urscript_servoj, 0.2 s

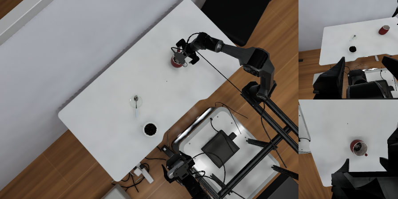R joints 18 125 -92 1 55 -71, 437 -163 189, 9 6 -99, 99 -5 9, 100. L joints 2 1 -28 -5 73 10, 89 294 360, 71 -5 -70, -12 -99 -5, 100. Camera 314 236 1364, 6 -6 -100, -68 -73 0
servoj([0.3224, 2.1903, -1.6010, 0.0213, 0.9626, -1.2474]) # right
rq_move(0) # right
servoj([0.0406, 0.0231, -0.4839, -0.0954, 1.2822, 0.1686]) # left
rq_move(0) # left

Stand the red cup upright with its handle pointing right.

servoj([0.3333, 2.2808, -1.7110, 0.0028, 1.0170, -1.3162]) # right
